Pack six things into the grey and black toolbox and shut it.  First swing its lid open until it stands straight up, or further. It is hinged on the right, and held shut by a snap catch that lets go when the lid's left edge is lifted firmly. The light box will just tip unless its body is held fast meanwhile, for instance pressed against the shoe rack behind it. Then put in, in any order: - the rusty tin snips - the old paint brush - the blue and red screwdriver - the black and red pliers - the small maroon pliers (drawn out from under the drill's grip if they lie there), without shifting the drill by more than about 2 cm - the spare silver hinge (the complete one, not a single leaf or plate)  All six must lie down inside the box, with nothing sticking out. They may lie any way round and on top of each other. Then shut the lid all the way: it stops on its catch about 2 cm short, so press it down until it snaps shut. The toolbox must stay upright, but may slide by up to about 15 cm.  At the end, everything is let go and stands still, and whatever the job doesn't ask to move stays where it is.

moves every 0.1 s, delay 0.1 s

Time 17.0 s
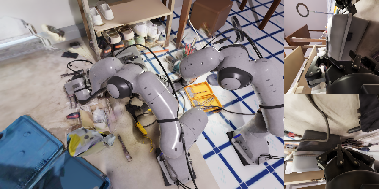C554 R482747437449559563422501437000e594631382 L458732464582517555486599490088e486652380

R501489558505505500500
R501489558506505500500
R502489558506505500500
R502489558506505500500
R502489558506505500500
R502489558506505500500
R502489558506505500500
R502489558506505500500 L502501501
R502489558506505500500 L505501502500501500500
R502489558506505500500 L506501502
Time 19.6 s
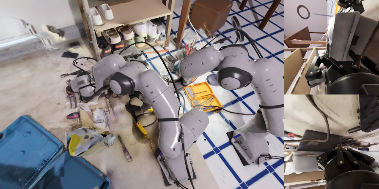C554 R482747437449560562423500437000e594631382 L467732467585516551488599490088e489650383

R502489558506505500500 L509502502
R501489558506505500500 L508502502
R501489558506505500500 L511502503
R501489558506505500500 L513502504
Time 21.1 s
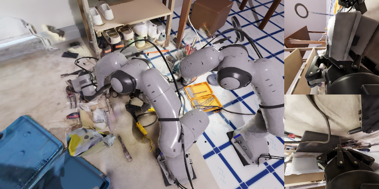C554 R483748437449560562422500437000e594632382 L468732468583517552486598490088e491647383

R499485556507505501500 L500482498
R499485556507505501500 L501483497
R499485556507505501500 L501481497
R499485556507505501500 L501478497
R499485556507505501500 L501476497
R499485556507505501500 L501474497
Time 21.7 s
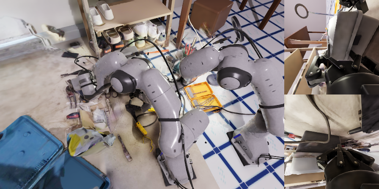C554 R483748437449560562423500437000e594632382 L468731468583518552485598490088e491646383

R499485556507505501500 L501473498
R499485556507505501500 L501472498
R499485556507505501500 L502471498
R499485556507505501500 L503471499
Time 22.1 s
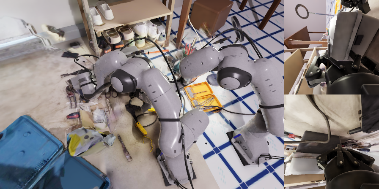C554 R483748437449560562423500437000e594632382 L468728468584518552484598491088e491644382

R499485556507505501500 L505473499499502500500
R499485556507505501500 L508476500498502502500
R499485556507505501500 L511477501497502504500
R499485556507505501500 L515477503495502506500
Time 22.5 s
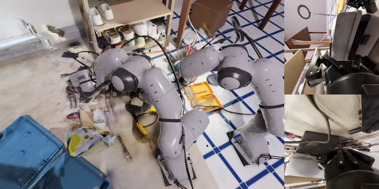C554 R483748437449560562423500437000e594632382 L469722469584519552484598491088e493640381

R499485556507505501500 L518477504494502507500
R499485556507505501500 L521479506493502509500
R499485556507505501500 L524481507493502510500
R499485556507505501500 L527482508491503515500
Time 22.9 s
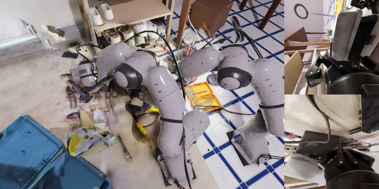C554 R483748437449560562423500437000e594632382 L471718470583526550478597487088e497634380

R499485556507505501500 L530481508489503520500
R499485556507505501500 L532479508488504523500
R499485556507505501500 L535475508488503525500
R499485556507505501500 L537472508489503525500
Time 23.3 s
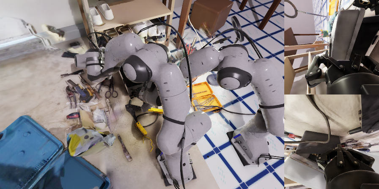C554 R483748437449560562423500437000e594632382 L478714473577547543458588478088e508623379

R499485556507505501500 L539472508490503526500
R499485556507505501500 L542473509491502525500
R499485556507505501500 L544475510492502525500
R499485556507505501500 L546478511492501524500
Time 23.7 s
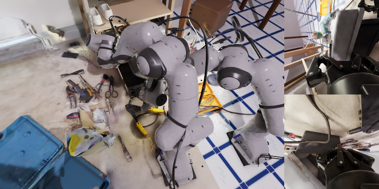C554 R483748437449560562423500437000e594632382 L488706477562570535436571472088e522611374

R499485556507505501500 L546482512493501524500
R499485556507505501500 L534487508495501517500
R499485556507505501500 L534491508495500517500
R499485556507505501500 L533494509495500518500
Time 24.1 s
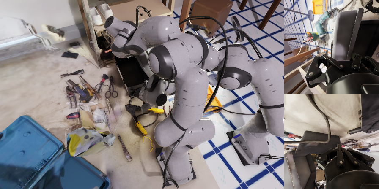C554 R483748437449560562423500437000e594632382 L501701481546584529422554469088e533604368

R499485556507505501500 L525496508496500515500
R499485556507505501500 L530496511496500515500
R499485556507505501500 L528498511497499515500
R499485556507505501500 L526499512497499516500
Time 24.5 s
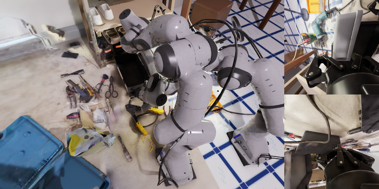C554 R483748437449560562423500437000e594632382 L510701483533591525414540467088e537602365

R499485556507505501500 L520498510498499512500
R499485556507505501500 L517499509499499509500
R499485556507505501500 L512499508499499508500
R499485556507505501500 L510499508500499507500
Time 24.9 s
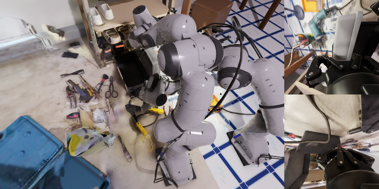C554 R483748437449560562423500437000e594632382 L517702485523595522411529466088e541601364

R499485556507505501500 L510499509500499507500
R499485556507505501500 L510499509500499506500
R499485556507505501500 L509498509500499506500
R499485556507505501500 L508498509500499505500
